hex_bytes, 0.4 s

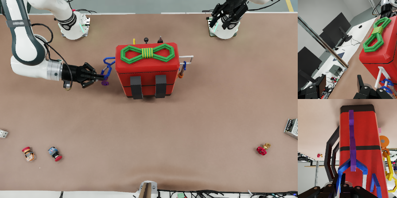R -245 773 386, 91 42 3, -3 -1 100, 8. L 268 578 519, -59 33 -74, -48 59 65, 62. Camera 1039, -2 94 33, 100 2 0

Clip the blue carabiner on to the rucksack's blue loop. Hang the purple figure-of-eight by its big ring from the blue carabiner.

8028938097E48007F8FF98008008008008008004E1
